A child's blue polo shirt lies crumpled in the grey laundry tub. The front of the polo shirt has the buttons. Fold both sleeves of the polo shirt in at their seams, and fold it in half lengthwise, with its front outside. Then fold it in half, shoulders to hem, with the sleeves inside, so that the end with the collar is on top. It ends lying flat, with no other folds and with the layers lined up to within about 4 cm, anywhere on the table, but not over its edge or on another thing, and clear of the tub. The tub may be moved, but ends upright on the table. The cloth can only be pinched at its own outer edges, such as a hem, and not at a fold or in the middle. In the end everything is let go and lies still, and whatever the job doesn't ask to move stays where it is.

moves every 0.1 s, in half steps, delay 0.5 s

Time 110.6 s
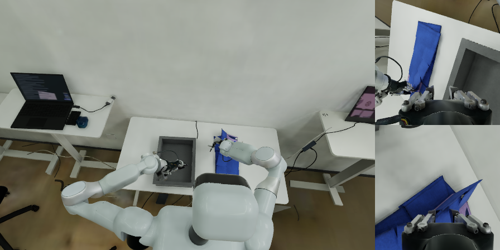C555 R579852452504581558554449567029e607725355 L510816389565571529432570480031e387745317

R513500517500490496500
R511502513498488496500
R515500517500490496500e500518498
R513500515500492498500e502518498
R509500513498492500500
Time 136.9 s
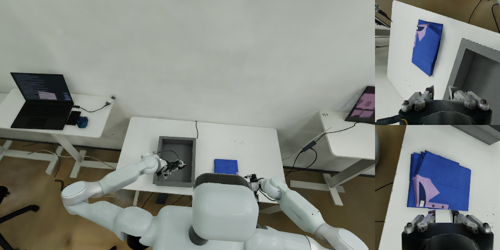C555 R602829373475586544495453588029e657726265 L510816389565571529432570480031e387745317

hold
hold
hold
hold
hold
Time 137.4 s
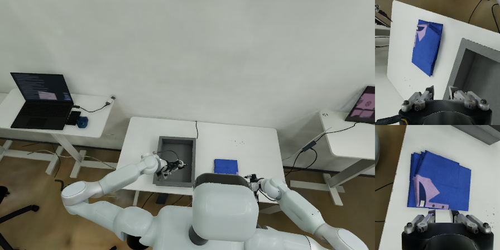C555 R602829373475586544495453588029e657726265 L510816389565571529432570480031e387745317

done
